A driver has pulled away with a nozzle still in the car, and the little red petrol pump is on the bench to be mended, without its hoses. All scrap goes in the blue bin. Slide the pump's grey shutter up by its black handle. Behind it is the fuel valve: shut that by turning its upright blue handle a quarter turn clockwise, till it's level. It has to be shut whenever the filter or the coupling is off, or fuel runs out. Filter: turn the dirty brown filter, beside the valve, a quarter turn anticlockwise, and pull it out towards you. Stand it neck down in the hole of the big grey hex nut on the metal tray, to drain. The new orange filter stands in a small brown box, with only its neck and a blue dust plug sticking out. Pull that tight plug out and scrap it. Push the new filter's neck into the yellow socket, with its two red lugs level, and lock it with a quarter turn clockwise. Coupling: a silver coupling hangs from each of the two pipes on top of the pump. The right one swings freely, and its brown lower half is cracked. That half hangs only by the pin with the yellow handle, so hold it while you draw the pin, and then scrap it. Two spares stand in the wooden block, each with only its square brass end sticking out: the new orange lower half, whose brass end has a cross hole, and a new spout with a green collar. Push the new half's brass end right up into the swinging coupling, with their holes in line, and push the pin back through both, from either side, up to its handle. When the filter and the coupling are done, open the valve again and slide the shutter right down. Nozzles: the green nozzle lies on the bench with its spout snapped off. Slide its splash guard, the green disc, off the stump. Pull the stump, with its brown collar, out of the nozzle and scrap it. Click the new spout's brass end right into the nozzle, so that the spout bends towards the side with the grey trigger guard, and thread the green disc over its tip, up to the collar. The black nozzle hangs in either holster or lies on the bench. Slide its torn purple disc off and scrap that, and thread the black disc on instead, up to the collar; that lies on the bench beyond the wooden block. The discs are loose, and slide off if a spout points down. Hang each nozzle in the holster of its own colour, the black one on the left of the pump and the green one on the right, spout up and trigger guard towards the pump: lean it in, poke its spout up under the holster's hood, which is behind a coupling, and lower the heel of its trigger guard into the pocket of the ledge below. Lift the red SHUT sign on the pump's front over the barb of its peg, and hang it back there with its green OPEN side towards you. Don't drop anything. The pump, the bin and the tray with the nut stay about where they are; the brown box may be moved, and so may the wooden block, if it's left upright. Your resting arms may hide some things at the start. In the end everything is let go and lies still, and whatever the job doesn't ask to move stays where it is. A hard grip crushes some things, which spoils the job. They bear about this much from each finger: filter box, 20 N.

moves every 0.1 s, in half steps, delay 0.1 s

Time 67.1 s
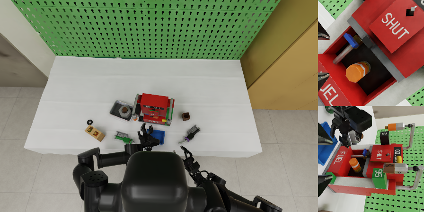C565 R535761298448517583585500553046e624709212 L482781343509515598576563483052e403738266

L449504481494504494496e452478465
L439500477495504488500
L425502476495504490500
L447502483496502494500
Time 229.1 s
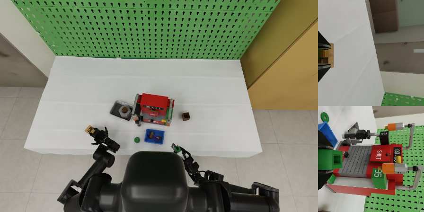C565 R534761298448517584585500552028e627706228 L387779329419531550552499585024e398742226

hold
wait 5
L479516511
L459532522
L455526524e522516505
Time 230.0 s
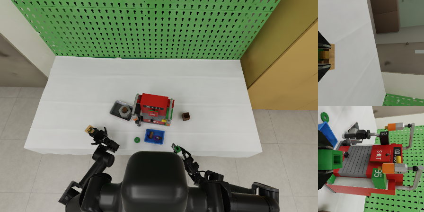C565 R534761298448517584585500552028e627706228 L383783331419531550552500585024e400743226

L463514520e524516503
L482506509
L494500504
hold
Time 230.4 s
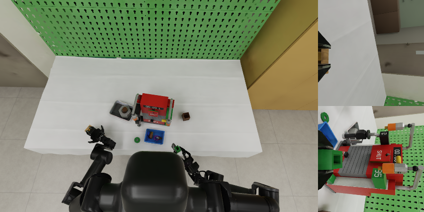C565 R534761298448517584585500552028e627706228 L378785334419531549552499586024e402745227

hold
L500500500500500502475
L500500500500500500475
L500500500500500500485
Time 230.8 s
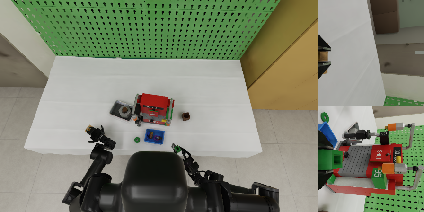C565 R534761298448517584585500552028e627706228 L378785334418530549552500586016e402744227

L502500500500500500484
L502500500500500500484
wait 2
L500476500
L500450500
L496418502
L496404500e491490482
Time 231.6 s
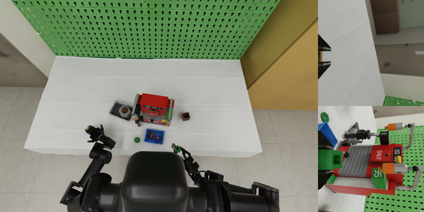C565 R534761298448517584585500552028e627706228 L379777334418532549551500586016e400743226

L496398502e501496482
L496402496
L496440498
L496474502e502502496
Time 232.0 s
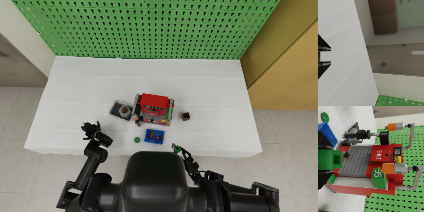C565 R534761298448517584585500552028e627706228 L378759334419530549552499586016e398742224

Le508506494
hold
hold
hold
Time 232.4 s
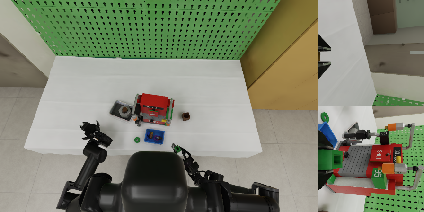C565 R534761298448517584585500552028e627706228 L378759334418531549552500586016e397740222

L504500494500516500490
L511502491500534500490
L509506480500538500490
L509508478500536500490e480450427
L509508478498536502490e484450431
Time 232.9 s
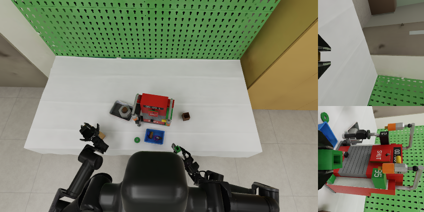C565 R534761298448517584585500552028e627706228 L382759333435530570573497568016e392732212

L507506476498536502490
L507506476500536500490
L507510476500536500490
L505510478498532500490
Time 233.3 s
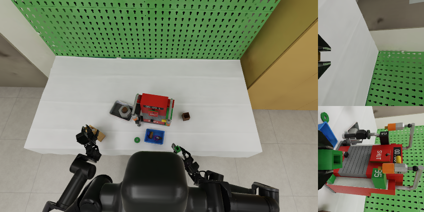C565 R534761298448517584585500552028e627706228 L385759330458529586589496545016e389722202

L501508482498528502490
L501506486498524502490
L501508486498520502490
L501514490500514496490
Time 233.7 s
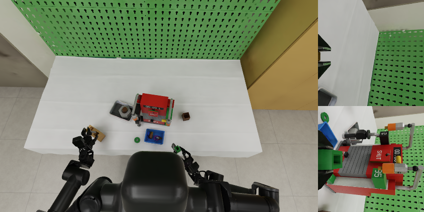C565 R534761298448517584585500552028e627706228 L387760328475529592596496527016e388715197

L496524494502508494490
L494542496503502488490
L496554498503500484490
L496550500503498484490
